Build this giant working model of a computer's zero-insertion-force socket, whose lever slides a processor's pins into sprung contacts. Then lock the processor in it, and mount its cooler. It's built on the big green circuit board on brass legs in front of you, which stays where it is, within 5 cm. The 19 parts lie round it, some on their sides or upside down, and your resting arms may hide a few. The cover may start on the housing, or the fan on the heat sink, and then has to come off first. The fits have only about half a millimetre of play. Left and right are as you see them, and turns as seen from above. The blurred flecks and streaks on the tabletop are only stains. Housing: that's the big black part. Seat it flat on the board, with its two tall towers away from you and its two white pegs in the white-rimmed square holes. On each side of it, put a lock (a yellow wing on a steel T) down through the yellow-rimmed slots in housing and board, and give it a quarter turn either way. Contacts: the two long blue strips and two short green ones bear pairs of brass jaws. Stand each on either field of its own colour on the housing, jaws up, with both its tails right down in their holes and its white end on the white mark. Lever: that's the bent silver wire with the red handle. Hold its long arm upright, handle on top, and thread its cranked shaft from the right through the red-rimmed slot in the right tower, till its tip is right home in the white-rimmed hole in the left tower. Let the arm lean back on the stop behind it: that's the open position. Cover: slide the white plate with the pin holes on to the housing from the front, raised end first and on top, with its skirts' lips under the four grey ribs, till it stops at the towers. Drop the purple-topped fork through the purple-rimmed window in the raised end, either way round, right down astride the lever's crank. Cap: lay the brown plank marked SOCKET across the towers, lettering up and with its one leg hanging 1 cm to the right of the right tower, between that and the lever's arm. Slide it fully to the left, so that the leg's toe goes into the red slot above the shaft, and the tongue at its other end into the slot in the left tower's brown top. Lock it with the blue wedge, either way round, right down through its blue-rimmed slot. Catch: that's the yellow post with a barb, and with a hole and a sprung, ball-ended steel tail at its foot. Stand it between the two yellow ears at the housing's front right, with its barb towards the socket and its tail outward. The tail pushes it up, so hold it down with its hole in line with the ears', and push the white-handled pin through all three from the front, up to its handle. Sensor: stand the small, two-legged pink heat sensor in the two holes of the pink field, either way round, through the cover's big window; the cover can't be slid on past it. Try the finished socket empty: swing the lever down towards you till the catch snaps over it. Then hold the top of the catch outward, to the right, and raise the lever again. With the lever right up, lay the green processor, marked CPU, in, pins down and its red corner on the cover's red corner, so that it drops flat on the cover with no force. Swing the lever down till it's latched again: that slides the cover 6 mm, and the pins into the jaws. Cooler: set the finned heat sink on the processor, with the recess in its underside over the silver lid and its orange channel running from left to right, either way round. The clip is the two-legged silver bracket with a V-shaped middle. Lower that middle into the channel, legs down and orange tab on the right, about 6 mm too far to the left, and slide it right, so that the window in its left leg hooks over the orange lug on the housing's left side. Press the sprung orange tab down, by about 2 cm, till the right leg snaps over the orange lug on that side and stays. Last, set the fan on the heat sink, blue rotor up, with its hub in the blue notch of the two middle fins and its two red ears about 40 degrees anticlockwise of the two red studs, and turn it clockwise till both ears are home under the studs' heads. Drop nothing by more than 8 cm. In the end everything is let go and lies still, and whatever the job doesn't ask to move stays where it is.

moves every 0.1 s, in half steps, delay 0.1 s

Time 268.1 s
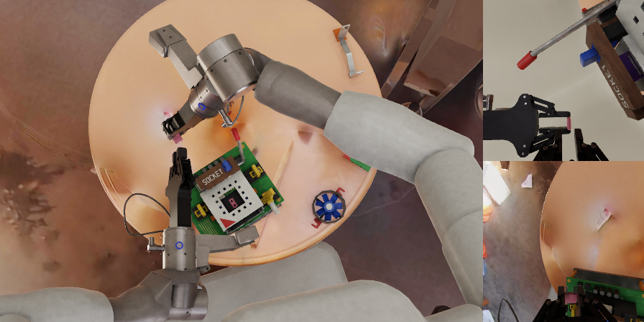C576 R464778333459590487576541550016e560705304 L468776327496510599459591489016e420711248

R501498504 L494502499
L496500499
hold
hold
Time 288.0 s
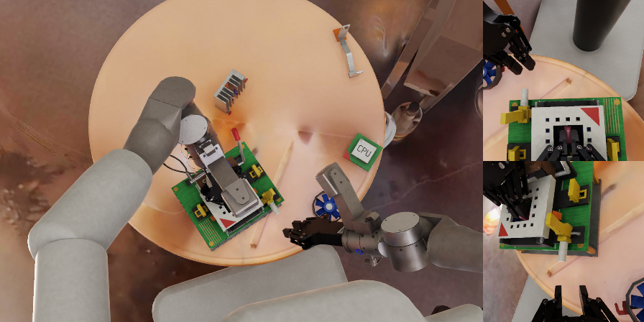C576 R519812294431571515565550557023e618706271 L492802306528587459417501444005e446694276

L498504500
L498506500
L498506498
L498506498
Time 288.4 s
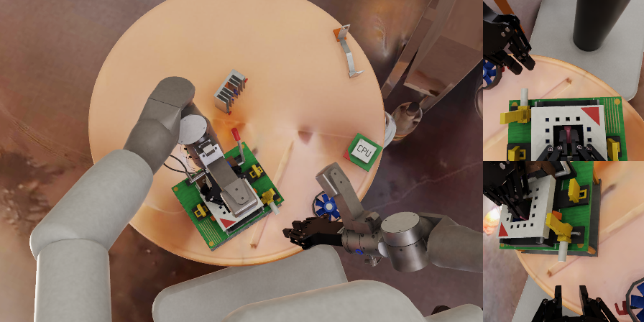C576 R519812294431571515565550557023e618706271 L492802306529586459417501445005e446695276

L498506498
L498506498
L500500500
hold
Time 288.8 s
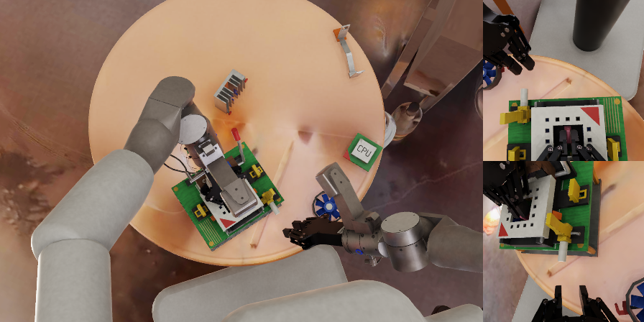C576 R519812294431571515565550557023e618706271 L492802306529586458417501445005e447695276

hold
hold
hold
L500498500
L500496500
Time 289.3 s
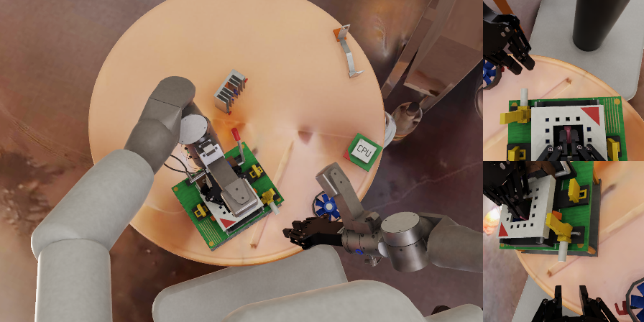C576 R519812294431571515565550557023e618706271 L492802306528586458417501445005e446695276

L498496498
hold
L498500498
L498504498
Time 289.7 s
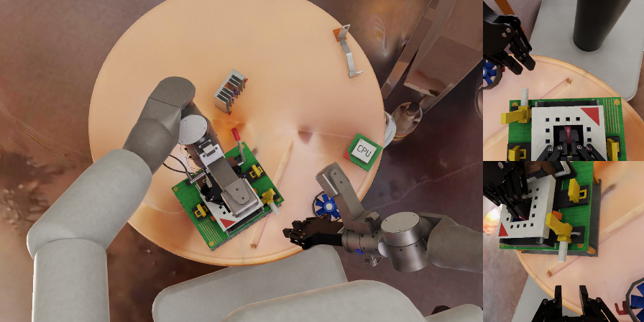C576 R519812294431571515565550557023e618706271 L492802306529587459417501444005e446694276

L498506500
L498506498
L498506498
L498506498
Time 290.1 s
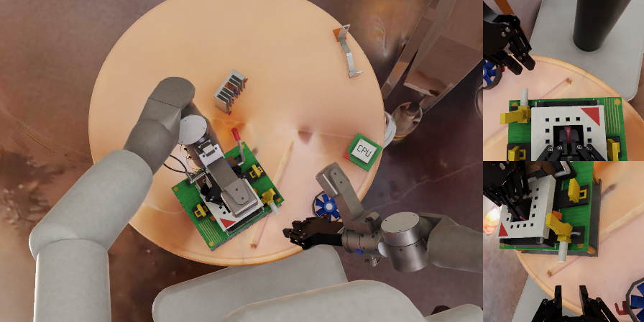C576 R519812294431571515565550557023e618706271 L492802306529586459417501445005e446695276

L498506498
L498506498
L500500500
hold
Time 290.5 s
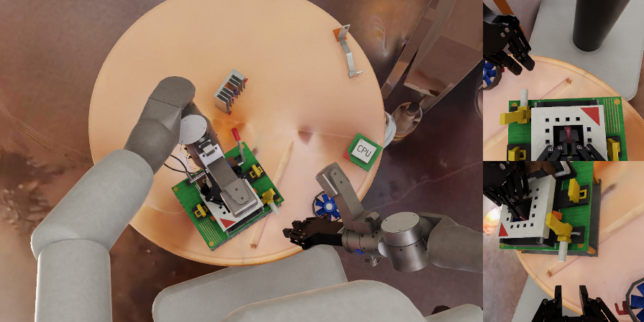C576 R519812294431571515565550557023e618706271 L492802306529586458417501445005e447695276

hold
hold
hold
L500500500500500500514
L500500500500500500506
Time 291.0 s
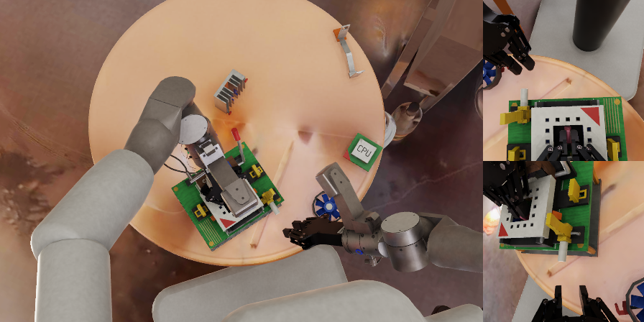C576 R519812294431571515565550557023e618706271 L492802306528586458417501445006e447695276

hold
hold
hold
hold
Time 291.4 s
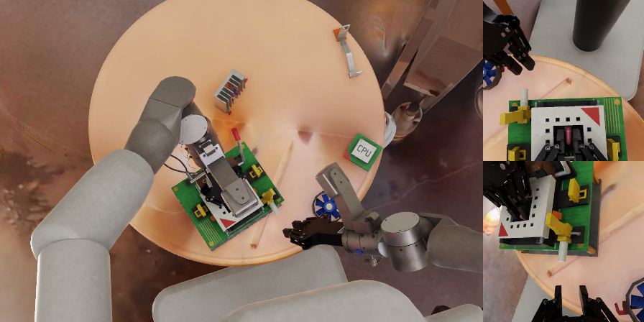C576 R519812294431571515565550557023e618706271 L492802306528586458417501445011e446695276

R497478503504500499500 L497494503
R494458507507498497500 L497490505
R492432510509496498500 L494484509
R492416517511498496500 L494480511
R489406522513498497500 L491474514
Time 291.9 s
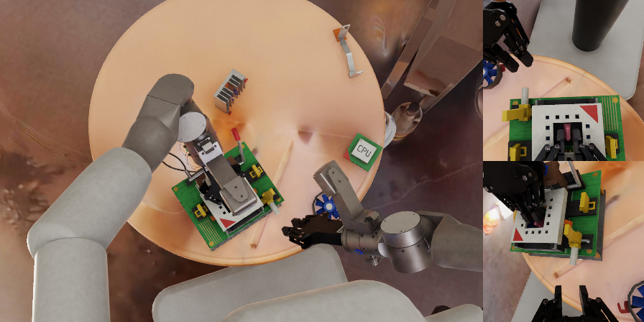C576 R518803295433572518565546560023e621702272 L492800307528586458417501445011e445693277

R488406518511496496500 L490472516
R488408518511496496500 L501464513501484496500
R487406520513496497500 L515456507499468494500
R489406520513496497500 L522450503498454491500
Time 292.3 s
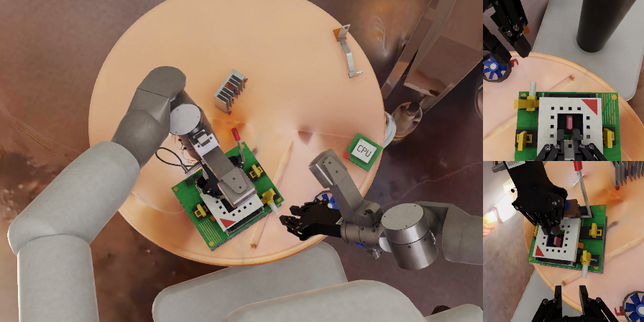C576 R516786298435573522565539565023e626694274 L492795309533586461422502438011e439690277

R487406520511496496500e517470498 L530448503498444489500
R484410525518494494500e511482498 L531462501498440489500
R479414528522494493500 L533478499498438489500
R469438540529490488500 L533490497496440489500e438526445
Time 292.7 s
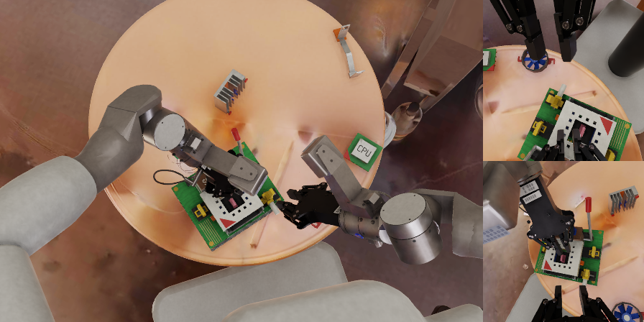C576 R513768302438573527565529571023e628690275 L497787311551583479454505411011e422685272

R459456556538488484500 L532496493496440489500e447538441
R447476566532498485500 L538496496497438487500
R440488569521510486500 L537496492497440487500
R460494542510508494500 L523498491497466493500
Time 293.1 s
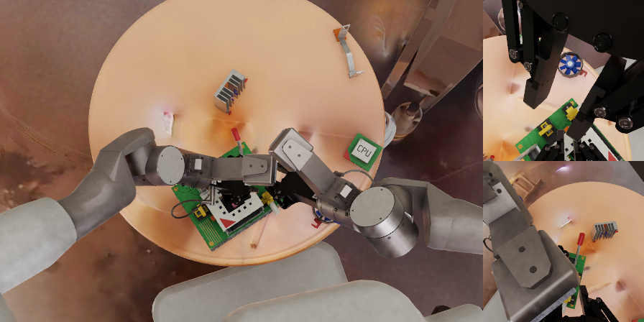C576 R506762314447573542564503576023e621698278 L504786312561579504499506400011e412690262

R479494512 L511500488497492497500
R499498504 L504496501
hold
hold
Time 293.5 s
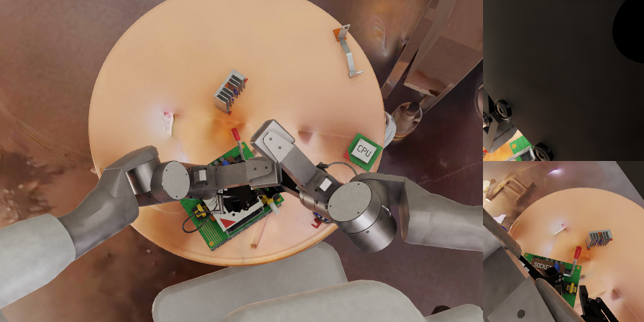C576 R503761317448573545566501575023e616703279 L506786311562578509509505400011e410692258

hold
R519506508500492502495 L486484497503508505514
R538512513501486504495 L473472492506518510514
R568526525503476503500 L465460500509526516509
R577536521503466505500 L464456506512532521500
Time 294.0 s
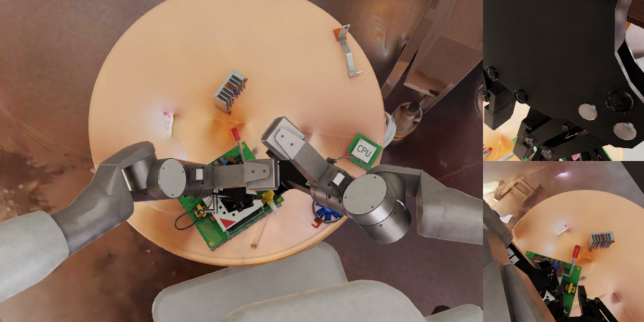C576 R506762318441571539559504581019e621697279 L502783310559580505500507400023e409688260

R573546522503462503500 L471456518513534523500
R552548514503460505500 L481462522513536523500
R531544507503458507500 L488466528514536521500
R524546503503458507500 L487468532513536523500
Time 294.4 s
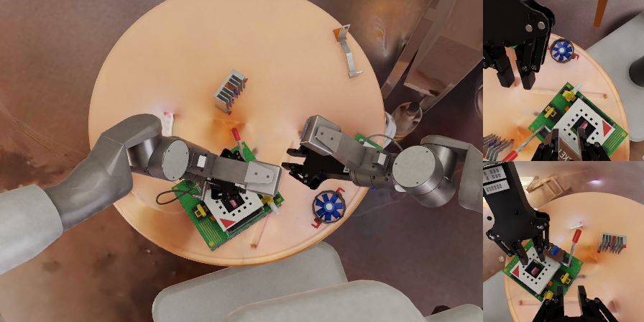C576 R516769320428566521532505595019e628686279 L497775312546589499473513404024e410678266

R516544503502458509500 L488470534513536523500
R510542500500458510500 L490470535514536521500e534466532
R508542502502458511500 L487476538513534523500e536470531
R506542501502456509500 L491478539511534523500
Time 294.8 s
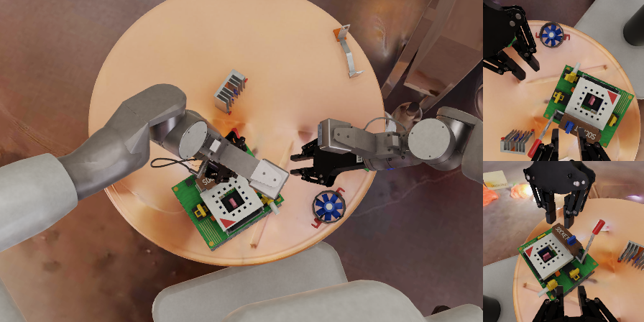C576 R518777318420560496499506600019e623690282 L494769318530595497447514416024e416670273

R500546498502456509500e444558522 L495484542512534521500
R496544499502458511500e433562524 L492492545514534521500
R489548495502458511500 L492500547513534523500
R483552492502458511500 L493504550511536525500
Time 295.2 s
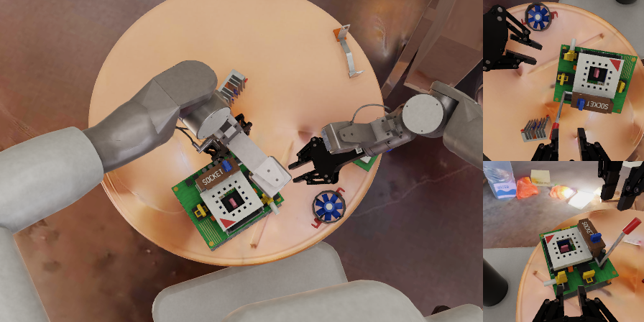C576 R519786316421554470466503594019e612701288 L493767326515599500426511433024e425665279

R477548491502464509500 L496506544510530521500
R477542491501472504500 L496506538509522514500
R486522497502486502500 L496504520505510507500e515510505
R496508501 L499502506e504510501
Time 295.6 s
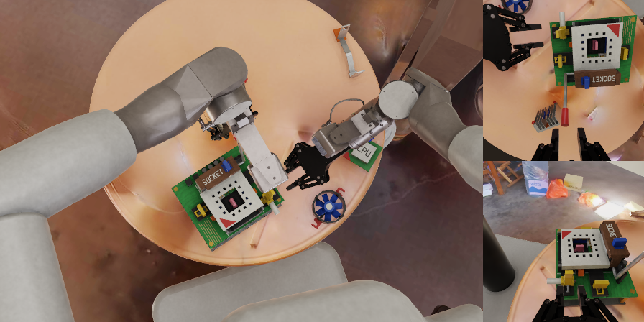C576 R515794314428550452445500583019e595709293 L492768334502600505414505449024e434664283

R504504501
R504504499
hold
hold
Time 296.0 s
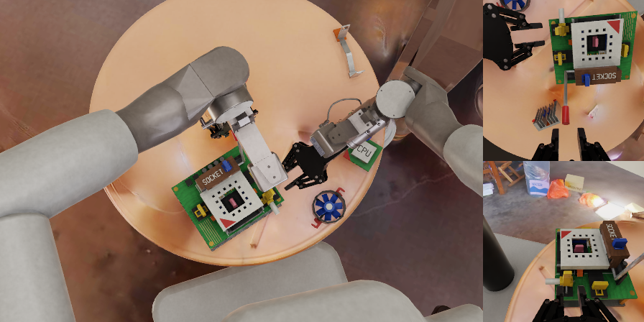C576 R515795314428550452444499583019e593710294 L492768335502600505414504450024e435665283

hold
L502506502
L502512502500502502500
L503510503
L504510501
L503512503
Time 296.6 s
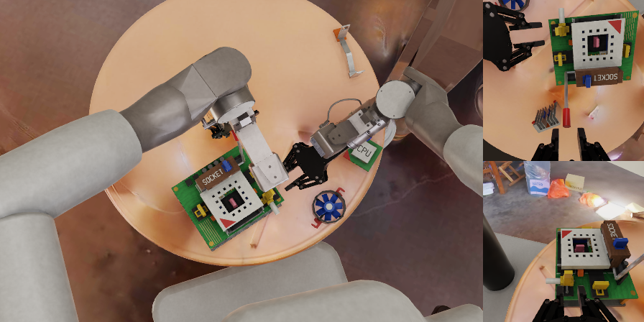C576 R515795314428550452444499583019e593710294 L492770335501600505414504450024e436666283

L502512500
L502512500e500520498
L502514502e500522498
L504510499
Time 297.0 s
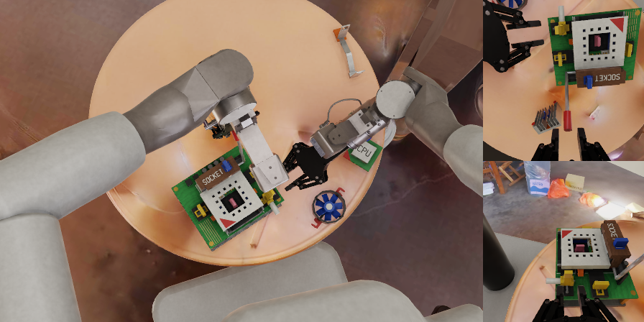C576 R515795314428550452444499583019e593710294 L492772335501600505413503450024e437668283

L500510500
L502510502
L502510500
L502508500
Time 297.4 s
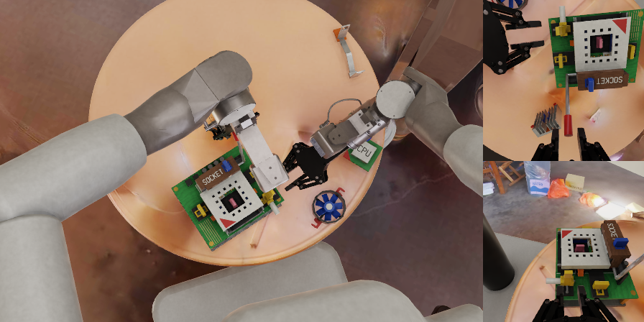C576 R515795314428550452444499583019e593710294 L492774335501600505414504450024e437670283

L500504500
hold
hold
hold
L500500500500500500483
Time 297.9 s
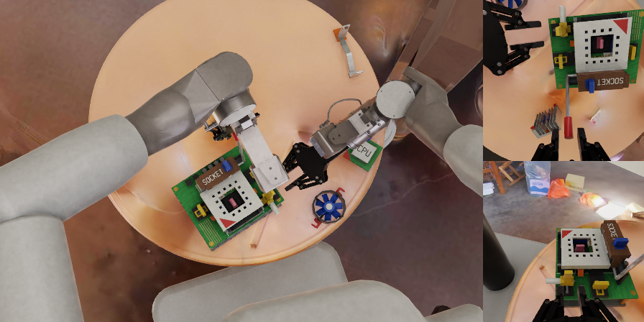C576 R515795314428550452444499583019e593710294 L492775335501600505414504450024e437670283

L500500500500500500483
L500500500500500500490
hold
hold
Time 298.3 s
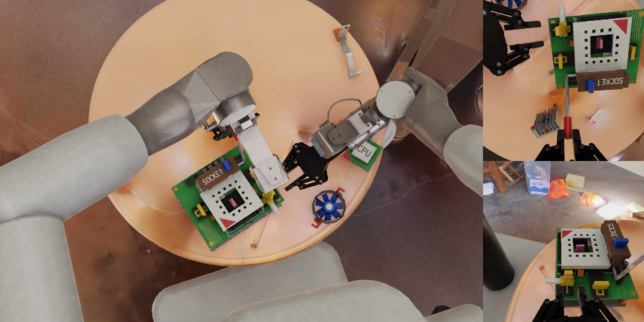C576 R515795314428550452444499583019e593710294 L492775335501600505414504450011e437670283

hold
L500500500500500500504
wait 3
L509498486
L519494471502500502500
L534496446501498506500
L545500428501496506500
L554516414503490505500
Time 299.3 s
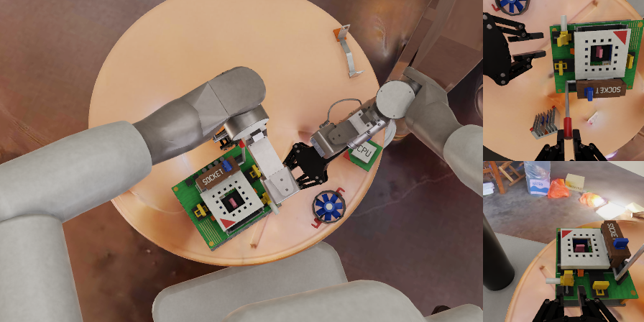C576 R515795314428550452444499583019e593710294 L496774330498600507415502447011e437670283

L555532408505484503500
L553552409510480494500e499560487
L547564416513478487500e489580477
L536572430517478479490
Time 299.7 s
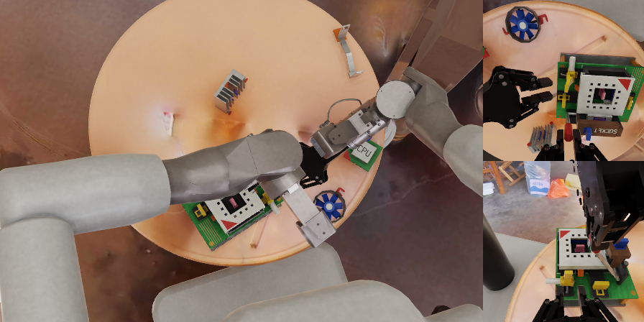C576 R515795314428550452444499583019e593710294 L507780314498599515423508437012e438677282

L527574442522482474490
L518570457524488473490
L509562467524494475490
L503552476519498480490
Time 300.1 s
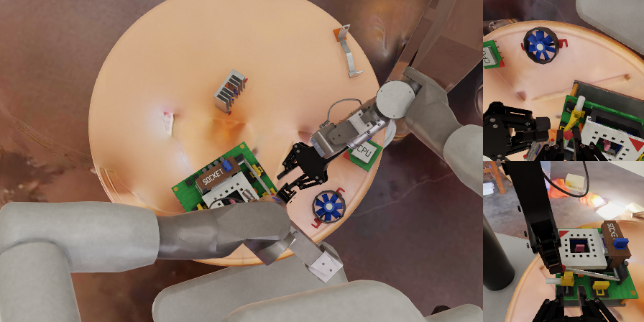C576 R515795314428550452444499583019e593710294 L513793306514593533434534433012e432692273

L500546482516500481490e471556446
L498536489516502485490e476546452
L496532489511502488504
L495524493508502493500
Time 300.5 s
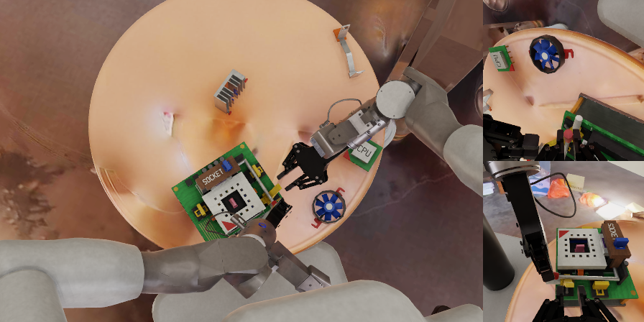C576 R515795314428550452444499583019e593710294 L514800304526585545439551440011e427702264

L495520495507502497500
L495514495
L495508495
L495506497
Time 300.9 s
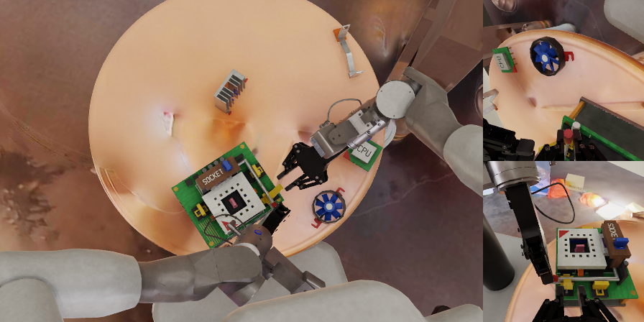C576 R515795314428550452444499583019e593710294 L514803304529582549440556443011e426705262

L495506497
L495506495
L495504497
L495504497
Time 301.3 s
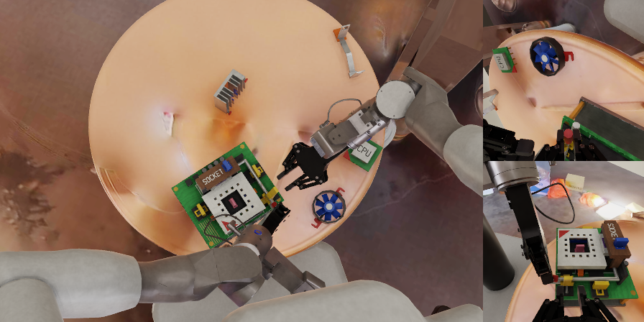C576 R515795314428550452444499583019e593710294 L514803304529582549440555443011e426705261

L495504497
L495504497
L495504497
L495504497
L497504497
L497504497
L497504497
L497504497
L497504497
L497502497
L497502497
L498506500
L498506500
L498506500
L498504500
L498504500
L498504500
L498504500
L498504500
L498504500
L498504500
L498506500
L498508500
L498508500
L498508500
L498508500
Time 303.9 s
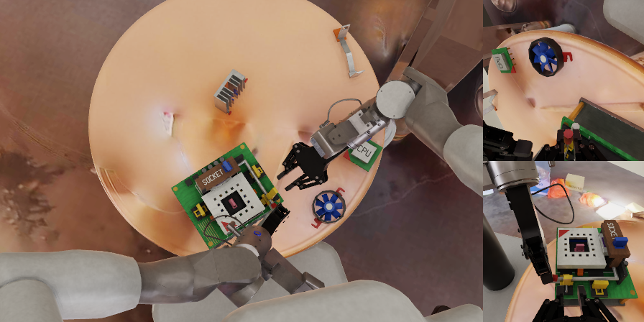C576 R515795314428550452444499583019e593710294 L514803304529582549440556443011e426705261

L498508500
L498506500
L496506499
L496506499
L496506499
L498508500
L498510500
L496510499
L497510497
L497510497
L497508497
L497508497
L497508497
L497508497
L497508497
R493496492504500493500 L495506497
R489494483507500487500 L493504496
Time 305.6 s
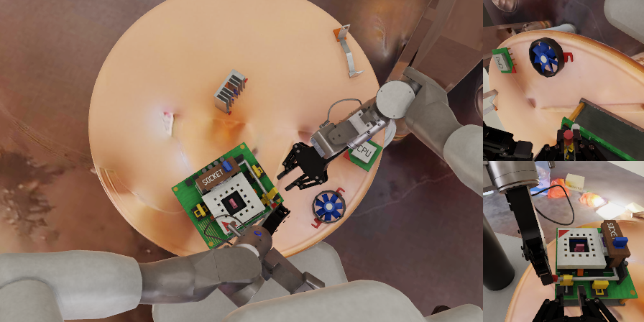C576 R515795314428551453445500583019e594709294 L514804304530582549440556443011e427705261

R483492476507498487500 L493502494
R479498475506498489500 L493502494
R480504481503498495500 L495502497
R485508484 L497502497
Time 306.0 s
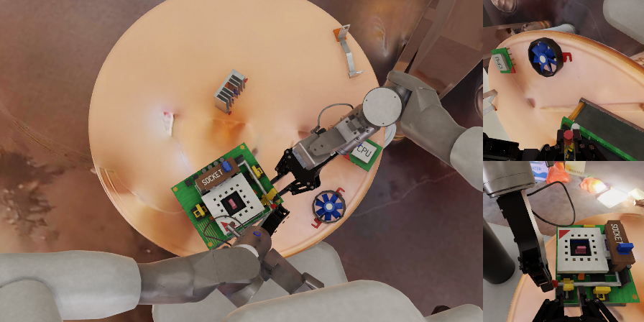C576 R511795311433559455445500583019e599707293 L514803304529582549440556443011e426705261

R488510489 L497502497
R490508490 L497502497
R493506492 L496502499
R497504495 L496504499
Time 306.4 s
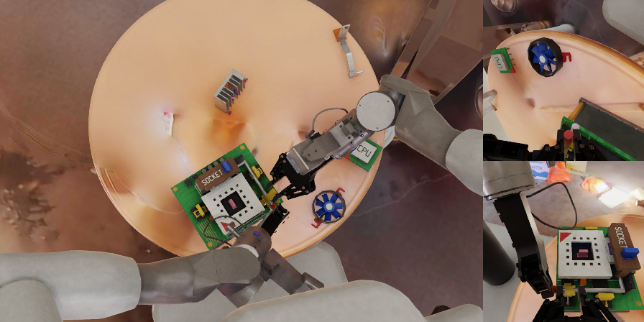C576 R509796309433560455444500583019e598708293 L514803303529582549440555443011e426705261

L496502499
L496502499
R497500497 L496502499
R497500497 L496502499
L496502499
L496502499
R498500498500500500488 L496502499
R500500498500500500488 L496502499
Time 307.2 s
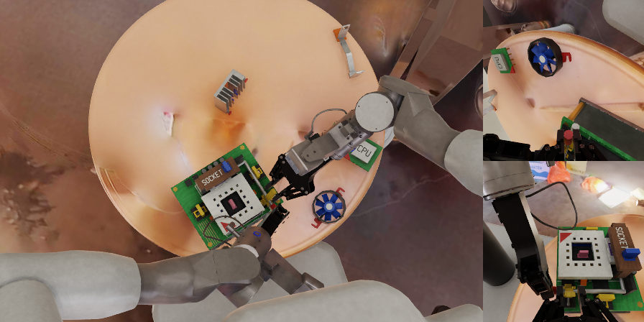C576 R509796309434560455444500583016e598708293 L514803303529582549440555443011e426705261

R500500498500500500494 L496502499
L496502499
L496502499
L496502499
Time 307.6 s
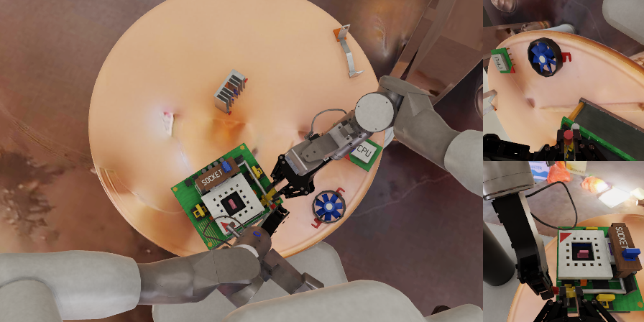C576 R509796309434560455444500583012e598708293 L514803303529582549440555443011e426705261

L496502499
L496502499
L496502499
L498502500
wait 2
L498502500
L498502500
R505502503496502507490 L498502500498500502500
R509504506493502513490 L498502500496502501500
R514508509491502512490
R516510512492502510490 L498502500
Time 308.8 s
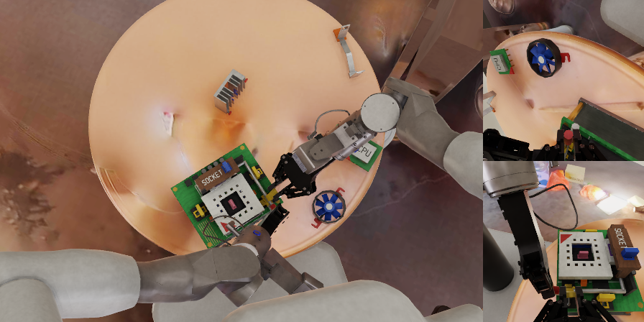C576 R510796309430554454445499583012e596709293 L514803303529583547439554443011e426705261

R516512512494502507490 L498504500
R518514512495502505490 L498504500
R516514512 L496502499
R514514511 L496502499
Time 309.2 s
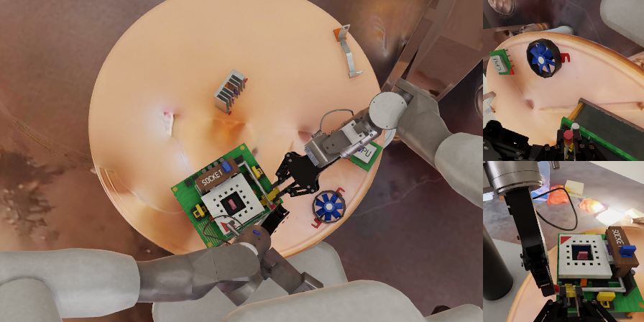C576 R511797310426546451445499583012e591712293 L514803303530583547439554443011e426704262

R510508508e493492513 L496496499493498505500
R509506506e495490515 L494488499490496510500
R511506506 L495474503484496515500
R511506506 L496464507482496518490
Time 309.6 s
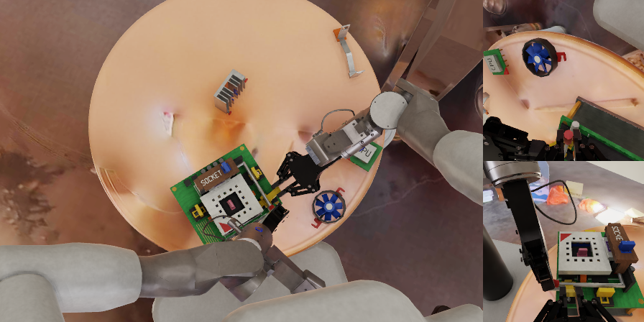C576 R511798310426546451445500584012e589711294 L512802302524587542437547438012e427702264

R510506508 L494446519478498524490
R510504508 L490434525474502527490
R508502508 L483422541473512529490
R507502508e504488511 L477416556475518529490
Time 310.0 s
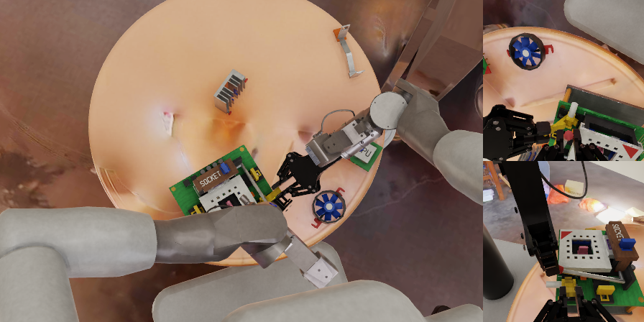C576 R511798310426546451445500584012e589711294 L510793303508597523430522432012e433691274

R507500506503500497490e509484514 L467420577481524522490e523430536
R505500505503500495490 L459428591486526515490e511440523
R502496502506500493490 L452446598492520507504
R498494500506500491490 L446460605498518500500
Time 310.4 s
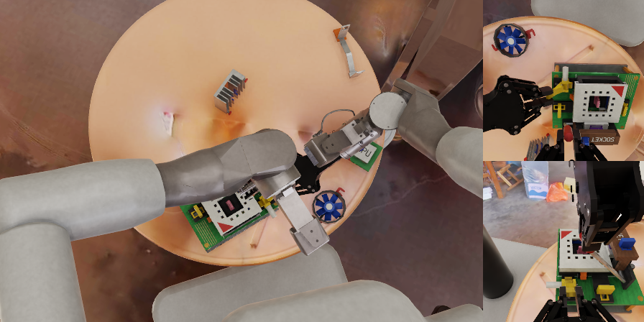C576 R511798310426548452446500584012e591709296 L503779314497600505417500445011e437678281

R493492494506498489490 L447478593501510496500
R489490494508498490490 L453490582503504495500
R487490493506498491490 L470500555501502494500
R487490493503498495490 L478502542
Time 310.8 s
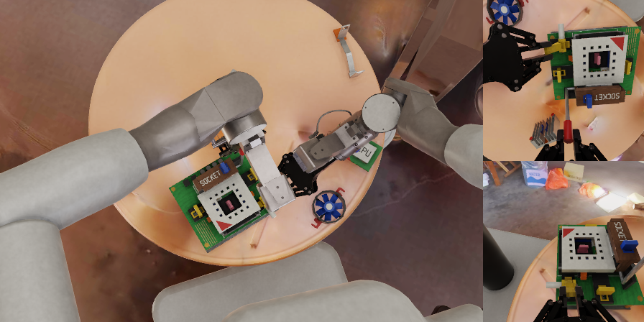C576 R510797309431557455446501584012e596706296 L494776329500600504412502452011e435674281

R491492494 L493500523
R493492496 L502500511
R494494499 L509498504
R494494499 L507498504
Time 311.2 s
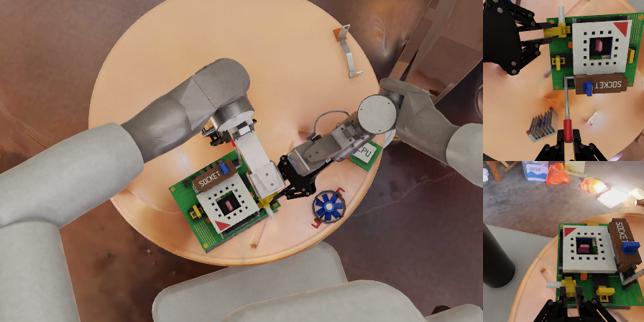C576 R510797309432559455446501584012e597705297 L491776333500600504413502451011e435675281

R494494499 L507498504
R494494499 L509498504
R494494499 L510496502
R494494499 L508496502
R496496501 L507496504
R496496501 L507498504
R496496501 L507498504
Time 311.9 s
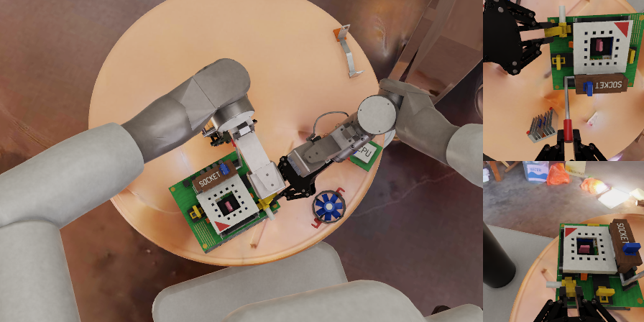C576 R510797308433559455445501584012e597705297 L491777333500600504413502451011e435675281

R496496501 L507496504
R496496501 L507496504
R496496501 L507496504
R498496502 L507496504
R498498502 L507498504
R498498502 L507498504
R498498502 L505498503
R498498502 L505498503
R498498502 L505498503
R498498502 L505498503
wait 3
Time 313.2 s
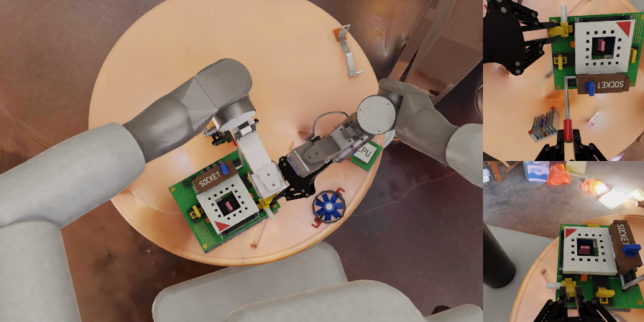C576 R509797308433558455445501583012e597705297 L492776333500600504413502451011e435675281

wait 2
R498500500502502500514 L500500500500500498514
R496502499502502500508 L500500502500500498509
R500504498500500500505 L496500499498500500505
R509510498
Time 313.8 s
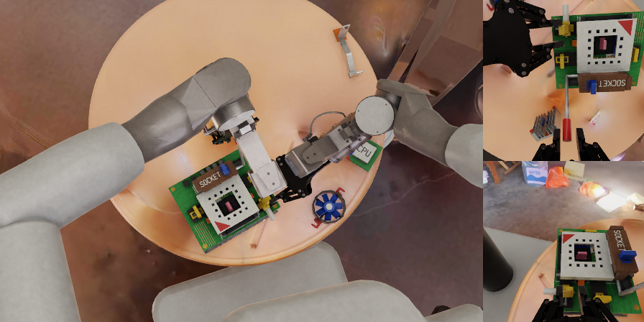C576 R508795308431557455445499584020e597705297 L492776334501600505413503452020e435675281

R508510500
R508510500
R508510500
R509508498
R509508498
R511508498
R510510500
R510510500
R510510500
R510510500
R510510500
R508508500
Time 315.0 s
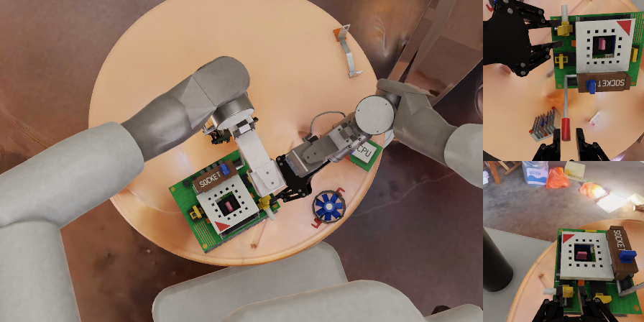C576 R508796308431557455445499583020e597705297 L492776334501600504413503451020e435675281

R507506497
R504504499
hold
hold
